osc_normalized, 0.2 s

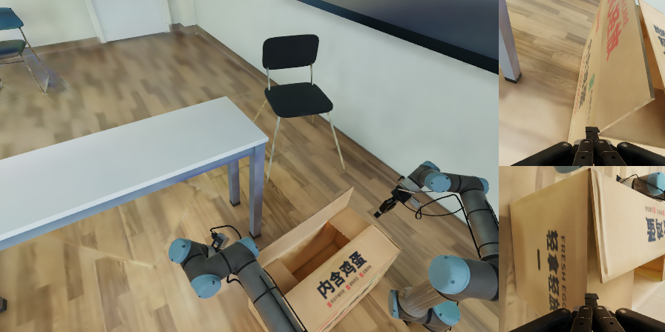R 415 -336 380, 6 70 -71, -9 71 70, 0. L 503 353 423, -6 -60 -80, -94 -23 24, 0. Camera 30 570 1442, 63 -36 -69, -50 -87 0

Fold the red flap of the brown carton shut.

[-0.047, -0.001, 0.026, -0.007, -0.003, -0.010, 1.00, 0.013, -0.039, 0.038, 0.038, -0.001, -0.013, 0.99]
